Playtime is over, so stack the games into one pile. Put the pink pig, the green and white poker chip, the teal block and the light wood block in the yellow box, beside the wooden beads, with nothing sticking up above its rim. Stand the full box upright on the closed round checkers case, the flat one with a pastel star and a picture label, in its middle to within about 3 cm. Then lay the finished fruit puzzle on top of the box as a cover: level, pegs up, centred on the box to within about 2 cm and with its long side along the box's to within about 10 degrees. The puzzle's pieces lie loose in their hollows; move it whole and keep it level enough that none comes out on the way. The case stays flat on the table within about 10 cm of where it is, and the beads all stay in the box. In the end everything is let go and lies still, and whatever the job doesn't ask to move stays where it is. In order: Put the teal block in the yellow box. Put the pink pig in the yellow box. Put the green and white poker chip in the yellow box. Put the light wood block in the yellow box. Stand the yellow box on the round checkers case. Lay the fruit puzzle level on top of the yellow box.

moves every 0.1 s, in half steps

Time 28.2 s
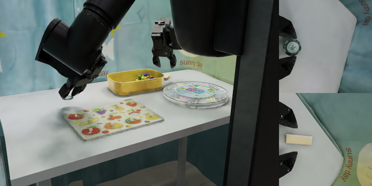C520 R533600617519577561595500470054e594546532 L429604527449573546567500574040e465535416

R506536520
R510548525500500500495
R509550527500500500495
R509544520500500500495e499490521
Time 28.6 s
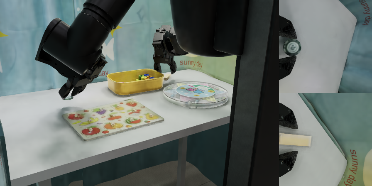C520 R535610622519577561595501470050e593545533 L429604527449573546567500574040e465535416

R506538516e499490523
R504520509501498498466
R501506503501500498466
R499498502501500498474
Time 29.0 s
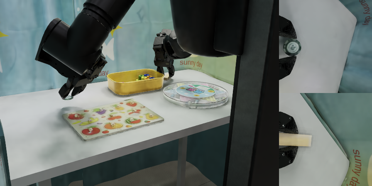C520 R536613624519577561595500470027e593544536 L429604527449573546567500574040e465535416

R498500499500500500489
R497500498500500500489
R497500498500500500489
R498480499
